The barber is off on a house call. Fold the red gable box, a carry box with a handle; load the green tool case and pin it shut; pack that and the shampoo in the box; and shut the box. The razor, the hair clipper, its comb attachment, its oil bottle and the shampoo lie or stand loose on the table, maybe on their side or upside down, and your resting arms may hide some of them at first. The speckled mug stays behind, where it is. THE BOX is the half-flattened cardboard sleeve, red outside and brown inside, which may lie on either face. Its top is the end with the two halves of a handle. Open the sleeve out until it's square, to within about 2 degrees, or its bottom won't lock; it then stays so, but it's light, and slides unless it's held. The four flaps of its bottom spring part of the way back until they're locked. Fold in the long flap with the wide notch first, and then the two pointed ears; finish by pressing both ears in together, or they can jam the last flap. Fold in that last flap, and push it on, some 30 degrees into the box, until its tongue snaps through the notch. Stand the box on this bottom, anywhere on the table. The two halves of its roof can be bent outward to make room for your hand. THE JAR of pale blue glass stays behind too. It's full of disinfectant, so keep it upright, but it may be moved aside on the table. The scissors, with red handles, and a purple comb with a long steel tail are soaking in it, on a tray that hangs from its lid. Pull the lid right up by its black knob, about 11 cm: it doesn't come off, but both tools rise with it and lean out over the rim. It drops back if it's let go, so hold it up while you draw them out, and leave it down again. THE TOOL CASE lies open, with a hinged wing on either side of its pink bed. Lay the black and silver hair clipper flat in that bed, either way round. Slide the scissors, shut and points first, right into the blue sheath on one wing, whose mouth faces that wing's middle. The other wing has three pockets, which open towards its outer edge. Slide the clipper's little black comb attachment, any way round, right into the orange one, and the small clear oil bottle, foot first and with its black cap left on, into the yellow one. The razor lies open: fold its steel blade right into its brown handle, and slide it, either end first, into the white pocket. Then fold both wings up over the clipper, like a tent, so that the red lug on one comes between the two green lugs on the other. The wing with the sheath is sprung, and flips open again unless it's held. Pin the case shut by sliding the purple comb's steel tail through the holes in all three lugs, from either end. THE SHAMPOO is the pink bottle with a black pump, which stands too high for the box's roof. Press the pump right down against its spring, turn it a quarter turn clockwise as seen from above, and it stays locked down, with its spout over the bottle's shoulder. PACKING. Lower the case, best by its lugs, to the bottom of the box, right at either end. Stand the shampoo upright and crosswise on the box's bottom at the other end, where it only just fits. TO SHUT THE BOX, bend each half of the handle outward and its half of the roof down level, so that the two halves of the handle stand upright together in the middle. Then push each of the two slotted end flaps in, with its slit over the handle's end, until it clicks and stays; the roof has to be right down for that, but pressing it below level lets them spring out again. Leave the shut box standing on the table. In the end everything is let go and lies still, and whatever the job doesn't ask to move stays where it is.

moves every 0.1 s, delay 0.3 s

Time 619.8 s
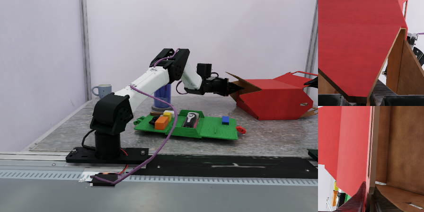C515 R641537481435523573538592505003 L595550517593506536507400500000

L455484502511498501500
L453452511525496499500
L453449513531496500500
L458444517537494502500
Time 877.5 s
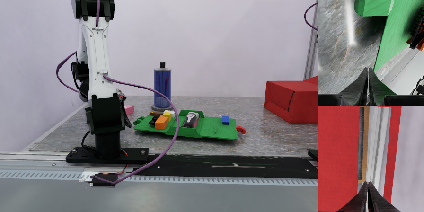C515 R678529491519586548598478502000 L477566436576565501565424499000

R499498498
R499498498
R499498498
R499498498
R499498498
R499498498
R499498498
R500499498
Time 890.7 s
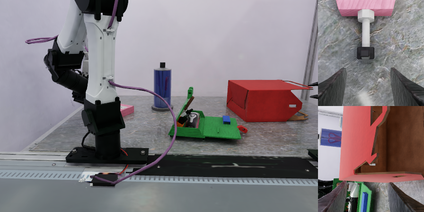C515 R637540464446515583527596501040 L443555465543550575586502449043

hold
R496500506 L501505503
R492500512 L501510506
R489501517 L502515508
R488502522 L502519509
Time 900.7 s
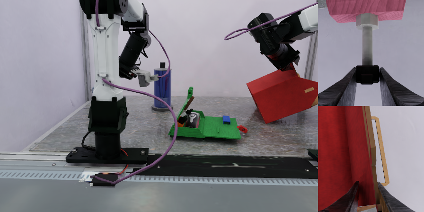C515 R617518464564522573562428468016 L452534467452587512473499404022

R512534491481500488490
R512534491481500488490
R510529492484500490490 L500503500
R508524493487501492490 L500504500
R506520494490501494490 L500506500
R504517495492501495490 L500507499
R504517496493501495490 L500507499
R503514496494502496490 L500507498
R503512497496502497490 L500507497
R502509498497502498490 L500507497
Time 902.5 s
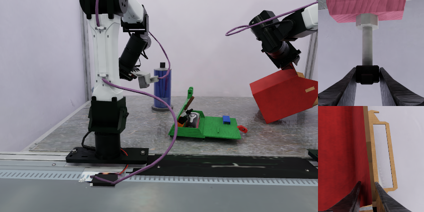C515 R615518463560525576568434468010 L452535467452587512473499404022

R502511501496494517500
R500511501497494518500
R496510502498493520500
R492510503499493517499
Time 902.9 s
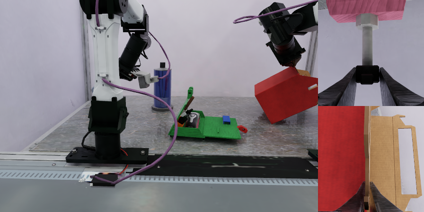C515 R617517463552533579579446471002 L452535467452587512473499404022

R489510504499494514499
R488511505499495511499
R489511505499496510499
R489511506499496510499
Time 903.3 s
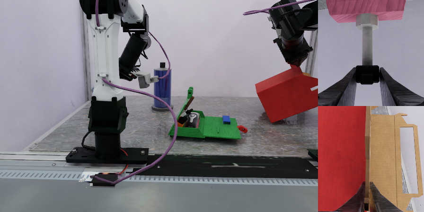C515 R619517462548537580584453472002 L452535467452587512473499404022

R489511505499496510499
R489510505499496509499
R490509504499496507499
R492507503499497504499
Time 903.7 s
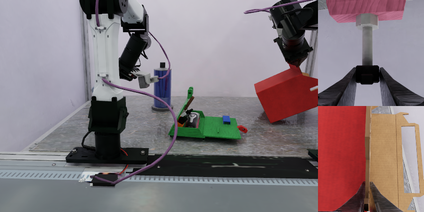C515 R618517462546539580585456473003 L452535467452587512473499404022

R496505502
R499502502
hold
R501499501
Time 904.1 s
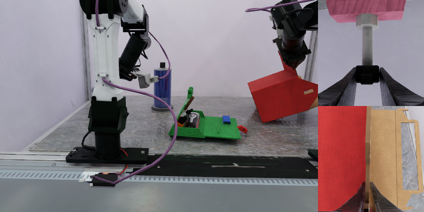C515 R616519463540543581589461476002 L452535467452587512473499404022

R502498501
R502498500
R502498500
R502498500
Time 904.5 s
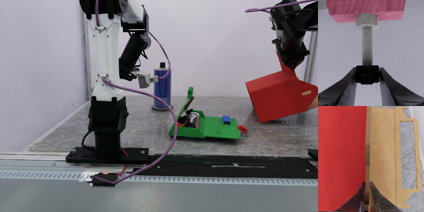C515 R615520463540543581589462477002 L452535467452587512473499404022

R502498500
R502499500
R502499500
R502498500
R502498499
R502499499
R501499499
R501499499
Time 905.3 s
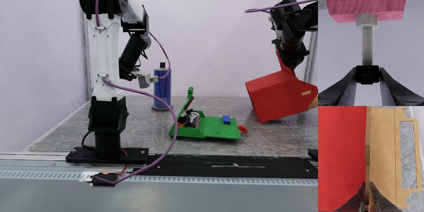C515 R615520463539543581589462477002 L452535467452587512473499404022

R501499499
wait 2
R502499499
R503493499500501498499 L500501500
R504488499501501497499 L500503500
R506482498500501496499 L500504500
R510476498500502495499 L500505500
R513472497499502491499 L500504500
R513470498500503489499 L500504501
R511473499501503491499 L500503501
R510475501502503490499 L500502500
R509477502502503489499 L500502501
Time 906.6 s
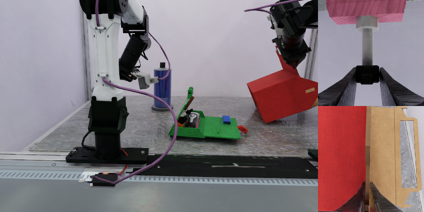C515 R617518462541543580587455479002 L452536467452587512473499404022

R510479503502503486499 L500502501
R511481503501504485499 L500502501
R510482503501504484499 L500502500
R508485503501503484499
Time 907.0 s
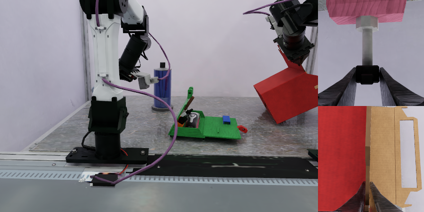C515 R620516461547541578581445481002 L452536467452587512473499404022

R506486502501503484499
R504488502502502484499
R502490503502502484499
R500490503502502484499
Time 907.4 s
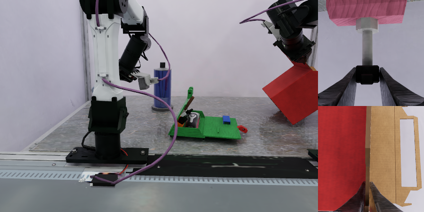C515 R624514461556537575569429484002 L452536467452587512473499404022

R499489504504503489499
R499488503505502495499
R499487503507502499499
R499487502508502502499
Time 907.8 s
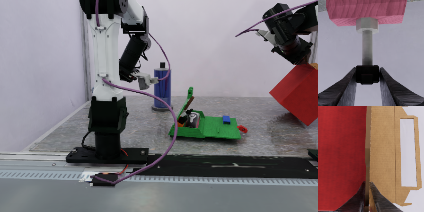C515 R624515461560531573557419488002 L452536467452587512473499404022

R499488502508502502499
R498488502508502503499
R498489502507502503499
R498491501505501503499
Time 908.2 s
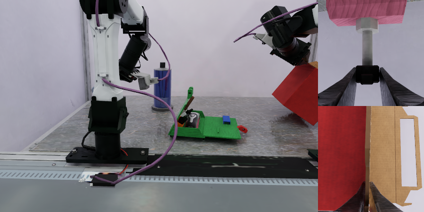C515 R625515461562529573553416489002 L452536467452587512473499404022

R499493501504501502499
R499495501503501502499
R499495501503500502499
R499496501
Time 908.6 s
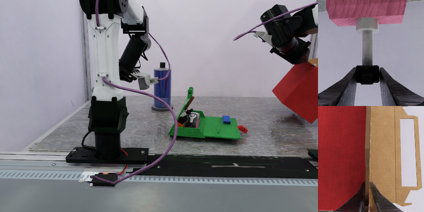C515 R625513462563526573552416485002 L452536467452587512473499404022

R499497501
R499498501
hold
hold
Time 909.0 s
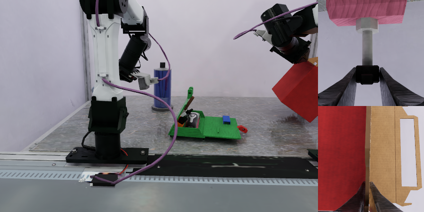C515 R624512462563525574553417482002 L452536467452587512473499404022

hold
R502504501499500500499 L500499501
R504508501498501498499 L500497501
R506513501497501497499 L500497501500500500523
R508518501496501496499 L500497500501500500523
R505521501495501495499 L500497500501500500521
R504523500493501495499 L500497500
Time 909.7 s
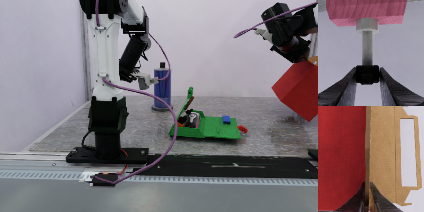C515 R624512462563524574554418481002 L452536467452587512473499404022

R498520502494501495499 L500497499
R492519502494501496499 L500497498
R488517503495501496499 L503490498
R485514503496501497499 L506484497
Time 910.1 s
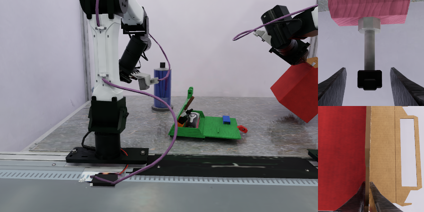C515 R624514463563524574554418481002 L452536467452587513473499404043

R484510503498501498499 L509478497
R484510503 L510472497
R485511502498502498499 L512471497
R485512503497502498499 L511471495
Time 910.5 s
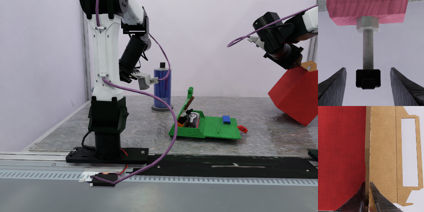C515 R620518464563525574552416484002 L452536467452587512474499404043

R486514502497502498499 L511471494
R486515502497502498499 L511471493
R491516500497502498499 L508478494
R495517499497502498499 L504486494
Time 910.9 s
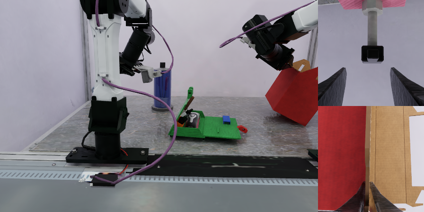C515 R613519467563525574553417483002 L455528467452587514473500404043

R505517495497502497499 L501492495
R512518493496502497499 L501493497
R516519492495501497499 L502493498
R521520490495501497499 L502493499
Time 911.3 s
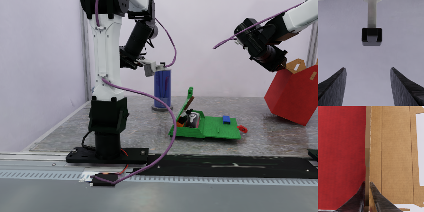C515 R610520468563524574553417482002 L457525466452587513473500404043

R523521489494500497499 L502494499
R525523489493500497499 L502496500
R521524492492500497499 L501498500
R518527493491500497499
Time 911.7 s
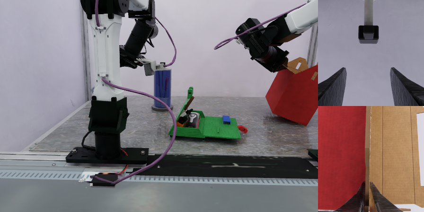C515 R612519466563521575553418479002 L457523465452587513474500403043

R516529494490499497499
R517531493490499497499
R516531493490499497499
R515533493489499498499
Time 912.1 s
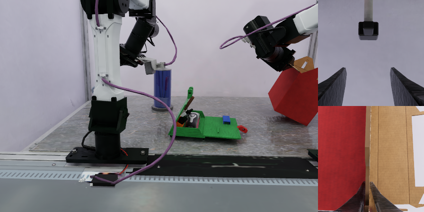C515 R615518465564520574552418477002 L457523465452587513474500403043

R514536494489498498499
R514538494489498498499
R513538494489498499499
R509538496488497499499
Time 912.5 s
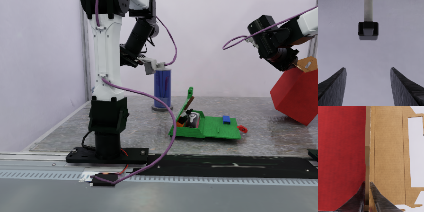C515 R618518464566518573551418475002 L457523465452587513474500403043

R506539497488496500499
R506539497488496500499
R505539497488496500499
R505539498488496500499
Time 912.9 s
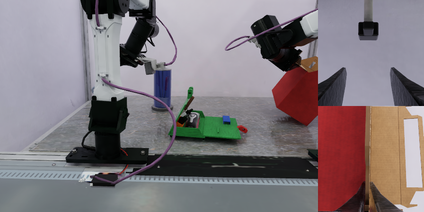C515 R620517463567517572549417474002 L457523465452587513474500403043

R505539498488496500499
R505539498488496500499
R505539498488496500499
R505539498488496500499
R505539498488496500499
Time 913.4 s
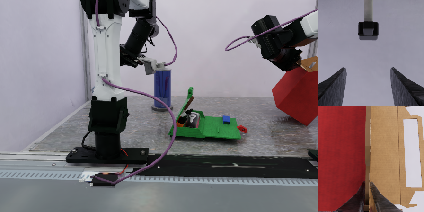C515 R620517463567517572549417474002 L457523465452587513474500403043

R500535501488496501499
R495530505488496501499
R490526509489496502499
R486522511489496502499
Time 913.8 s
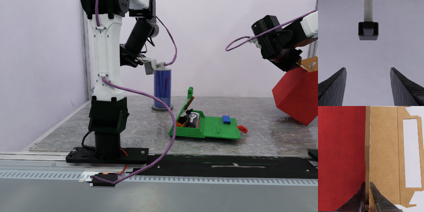C515 R620517463567517572549417474002 L457523465452587513474500403043

R484517512490496502499
R484512511492497502499
R482512509493497502499
R481513506494498500499
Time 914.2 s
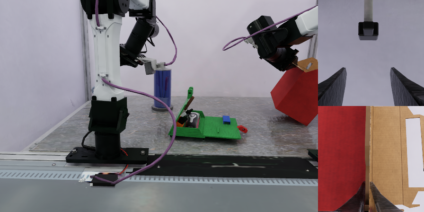C515 R617518466566520572550416478002 L457523465452587513474500403043

R481514504494498499499
R482516503494499498499
R484516502494500497499
R486516501494500497499
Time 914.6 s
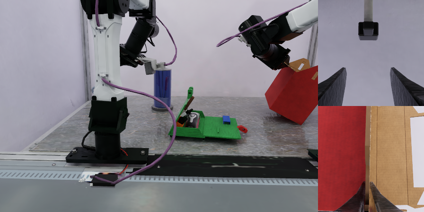C515 R611519470564523574554418479002 L457523465452587513474500403043

R487516500494501496499
R489516499495501496499
R490516499495502495499
R492516498496502495499
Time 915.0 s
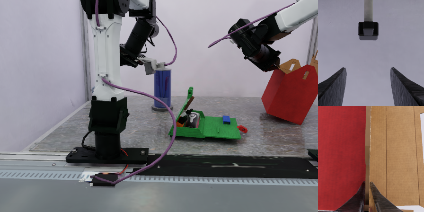C515 R605521472562526574556419482002 L457523465452587513474500403043

R495515498496502495499
R500512497496502495499
R501511497496502495499
R501511497495502494499
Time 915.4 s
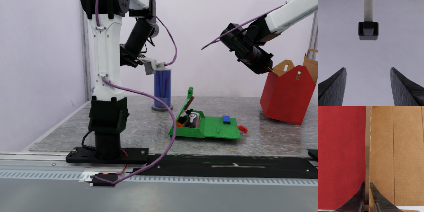C515 R600524473562526574556419482002 L457523465452587513474500403043

R499513498495501494499
R498513497495501494499
R500512496496501494499
R503509496496502494499
